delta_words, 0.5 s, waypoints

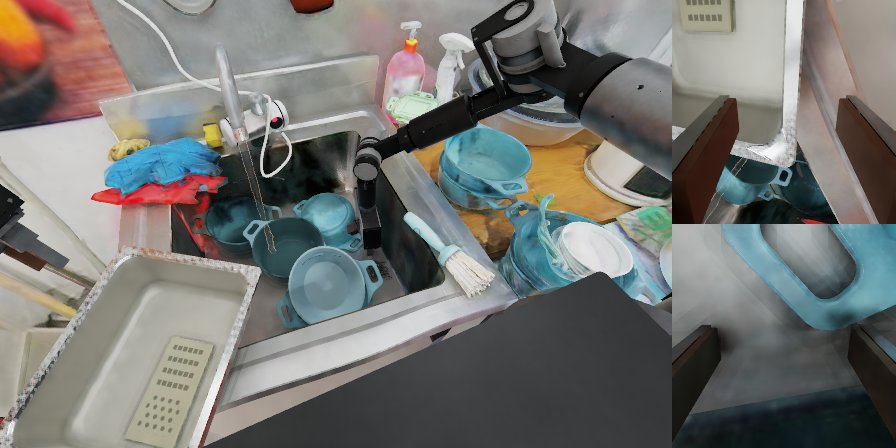R 98 762 518, 10 99 2, -11 0 99, 55. L -387 372 223, 34 94 -8, -92 35 16, 41. Base. Head -22 53. Camera 772, 1 79 61, 100 -1 0

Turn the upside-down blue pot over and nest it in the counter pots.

R right 1 up 1 near 4 open 1 L right 0 tipaway 0 close 1 B500500500 E501500
